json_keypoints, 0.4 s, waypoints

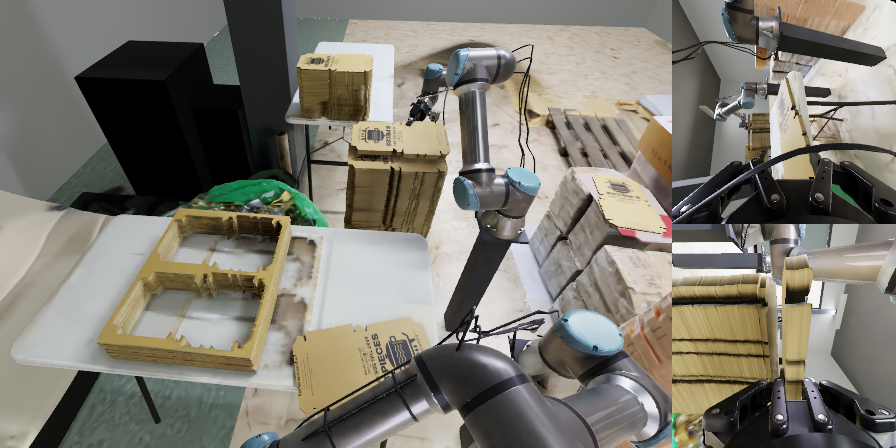R 351 -639 191, 38 92 0, 0 0 100, 21. L 546 485 70, -30 -91 -27, 8 26 -96, 66. Camera 519 698 948, 7 -70 -71, -100 -10 0
{"right": {"points": [305.0, -749.8, 190.9, 350.7, -638.8, 170.5, 350.6, -638.8, 211.4]}, "left": {"points": [582.0, 594.9, 102.5, 549.2, 496.2, 28.9, 542.3, 474.1, 111.3]}}

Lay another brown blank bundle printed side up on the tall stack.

{"right": {"points": [305.0, -750.6, 174.0, 350.8, -639.6, 138.7, 350.7, -639.7, 209.5]}, "left": {"points": [582.0, 594.9, 102.5, 549.2, 496.2, 28.8, 542.2, 474.1, 111.4]}}
